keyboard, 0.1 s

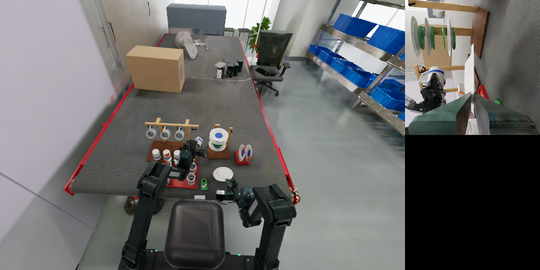R 168 827 442, -35 29 89, 13 96 -26, 4. L -8 768 656, 33 10 94, -94 -4 33, 56. Camera 930, 2 72 69, 100 -3 0

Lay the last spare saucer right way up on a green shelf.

R> a5 r7 w9 i2 e3 j1 x4 L> d1 r1 w10 q1 l1 x16
